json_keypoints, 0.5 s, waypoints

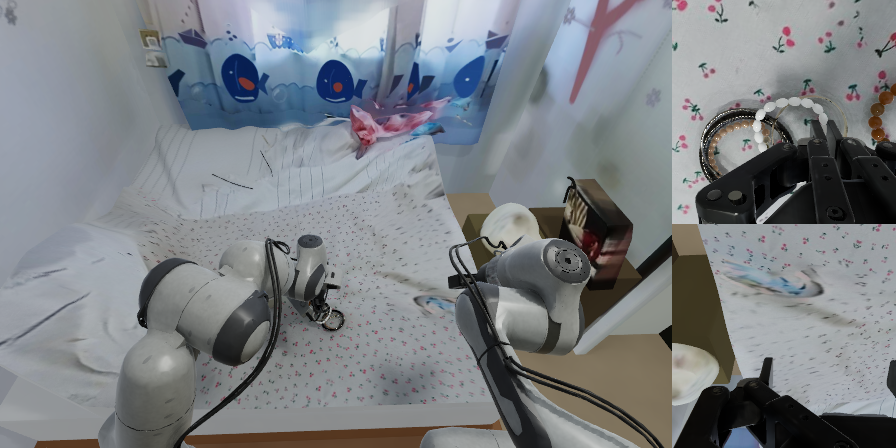R 354 -356 383, 47 1 -88, 1 100 2, 87. L 485 40 40, -4 -2 -100, 80 60 -4, 7. Camera -115 -17 1072, 70 -1 -71, 0 -100 1
{"right": {"points": [297.6, -357.5, 489.3, 353.7, -409.4, 382.4, 354.7, -302.4, 384.5]}, "left": {"points": [489.9, 42.4, 160.0, 496.1, 48.0, 39.5, 474.3, 31.7, 40.7]}}

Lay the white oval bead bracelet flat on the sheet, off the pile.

{"left": {"points": [489.3, 42.1, 182.4, 493.4, 45.6, 62.1, 477.3, 33.4, 62.9]}}
